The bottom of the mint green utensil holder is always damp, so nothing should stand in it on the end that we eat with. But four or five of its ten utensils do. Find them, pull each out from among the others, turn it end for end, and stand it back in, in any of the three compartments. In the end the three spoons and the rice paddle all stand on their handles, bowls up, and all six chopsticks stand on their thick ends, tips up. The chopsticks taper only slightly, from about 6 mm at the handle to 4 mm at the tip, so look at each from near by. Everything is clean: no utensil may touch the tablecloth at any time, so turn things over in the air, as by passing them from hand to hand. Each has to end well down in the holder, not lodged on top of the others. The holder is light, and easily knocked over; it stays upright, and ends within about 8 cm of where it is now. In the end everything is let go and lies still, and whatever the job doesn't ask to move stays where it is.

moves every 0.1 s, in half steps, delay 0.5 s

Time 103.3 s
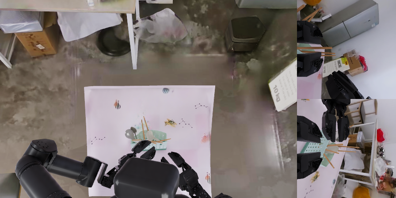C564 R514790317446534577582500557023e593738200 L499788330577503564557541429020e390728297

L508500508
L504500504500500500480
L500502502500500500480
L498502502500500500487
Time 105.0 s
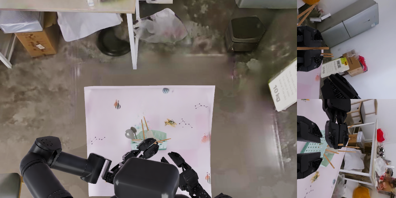C564 R514790317446533577582503556023e593738199 L503787333577503564557542429005e392727299

R506490508493508518500 L513440479
R504486508493508522500 L513436477
R506488508493508518500 L513438479
R506488510491508522500 L507440482496498490496e485492489
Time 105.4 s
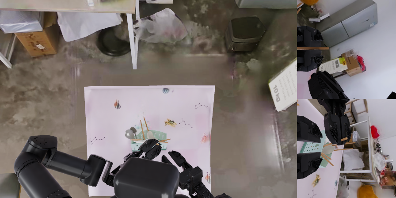C564 R514787318445529578584519551023e591739198 L506775328577503564557542429005e390722299

R507482512491510528500 L503436482491496482496e485500483
R507482514491512528500e469506485 L492458490485492475496
R507482512489512529500 L482480501481492469496
R507482512489512531500 L476498507481490469496
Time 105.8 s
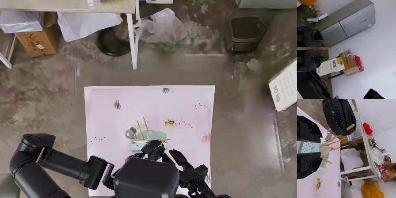C564 R515785319446526580583534545023e588739196 L509763323577503564557541429005e387718299

R507480512489510531500 L476496507481490469496
R509480512489510529500 L478496503479490467496
R509480512491512528500 L478496505479490467496
R507480512491512530500 L480498505481492467496
